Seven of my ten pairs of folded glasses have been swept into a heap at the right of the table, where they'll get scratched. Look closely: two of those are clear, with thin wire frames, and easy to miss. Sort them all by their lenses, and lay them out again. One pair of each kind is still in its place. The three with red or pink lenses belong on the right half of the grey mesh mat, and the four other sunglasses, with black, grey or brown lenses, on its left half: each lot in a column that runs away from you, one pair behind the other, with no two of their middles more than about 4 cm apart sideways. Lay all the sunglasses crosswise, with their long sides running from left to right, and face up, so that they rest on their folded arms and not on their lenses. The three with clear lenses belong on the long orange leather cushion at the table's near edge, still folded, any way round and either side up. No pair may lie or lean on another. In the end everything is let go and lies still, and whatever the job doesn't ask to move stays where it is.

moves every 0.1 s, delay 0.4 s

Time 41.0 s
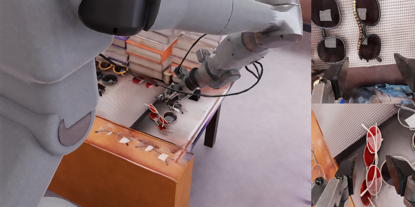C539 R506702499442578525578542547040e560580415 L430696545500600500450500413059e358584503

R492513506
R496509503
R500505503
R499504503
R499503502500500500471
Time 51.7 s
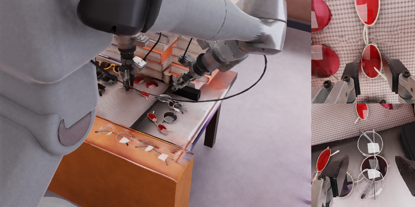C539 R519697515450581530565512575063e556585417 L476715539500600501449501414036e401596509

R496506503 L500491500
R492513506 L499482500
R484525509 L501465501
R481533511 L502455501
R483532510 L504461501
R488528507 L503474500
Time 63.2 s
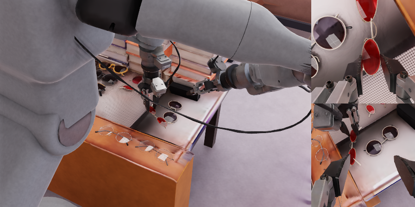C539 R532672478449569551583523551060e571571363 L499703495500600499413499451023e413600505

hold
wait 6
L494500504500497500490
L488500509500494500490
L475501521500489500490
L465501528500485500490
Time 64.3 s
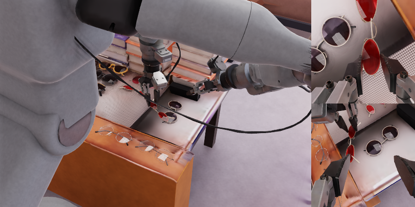C539 R532672478449569551583523551060e571571363 L499700495500600499413499451023e411598506

L456501535500481500490
L454501535500480500490
L453502536501480500490
L454502536501481500490
L465517525499485499490e470524476
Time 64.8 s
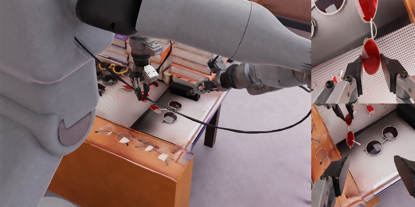C539 R532672478449569551583523551060e571571363 L486700507500600499426499433023e399598506

L476532516499489499490
L486537505499494501490
L493533500
L500522498
L498515499e503512490
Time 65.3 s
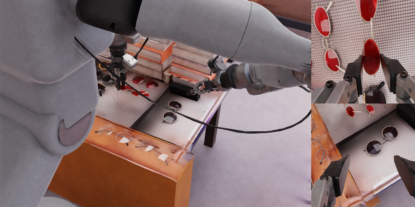C539 R532672478449569551583523551060e571571363 L467705523501600501447501415023e382604501

L499508499500500500514e501511490
L500505496499500500513
L500502498500500500511
L500502499
L499502499
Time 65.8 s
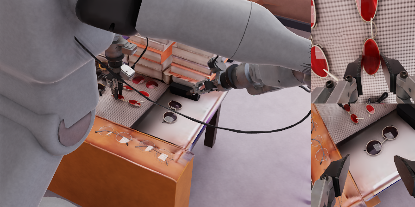C539 R532672478449569551583523551060e571571363 L466714523500600500449500414024e383609497

L499502499
hold
hold
hold
hold
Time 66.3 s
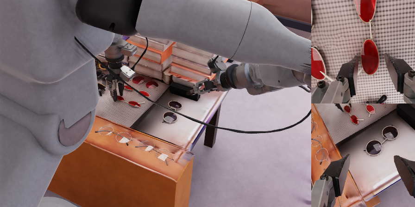C539 R532672478449569551583523551060e571571363 L466715523500600500449500414035e383609496

L500493500
L500486500
L501469501
L502457502
L521459494500514499530
L538468484500528499530
L551483474500536499522
L554493473500539499506
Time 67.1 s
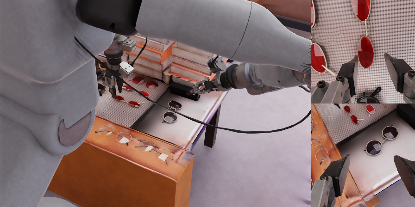C539 R532672478449569551583523551060e571571363 L465705522499600500450499414035e384607498

L553499472500540500500
L552499475500540501500
L552499475500539501500
L551499477500537500500e560480503
L541499482500531500500e551478502
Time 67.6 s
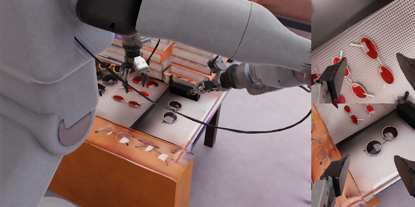C539 R532672478449569551583523551060e571571363 L488697510501600498409501459064e400602503

L532499490502525501500
L521500494502516501500
L515500495501511500500
L506500500500505500500e511491501
L502500502e506491503
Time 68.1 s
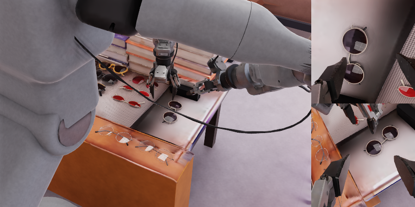C539 R532672478449569551583523551060e571571363 L511697497500600497402501520064e424596504

L499500505
L499500503
hold
hold
L500507500
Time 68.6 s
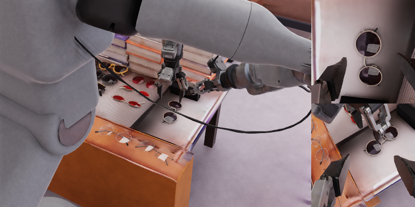C539 R532672478449569551583523551060e571571363 L515697496500600497404501529064e431594503

L500515500
L499528497
L499537496
L497528496500500502500
L497522498
L500520499
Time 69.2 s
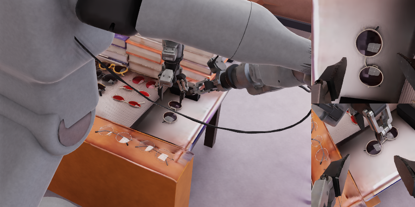C539 R532672478449569551583523551060e571571363 L516702496501600498404502529064e432595502

L498518498
L497512499
L498508500
L498507499
L498505499500501500472
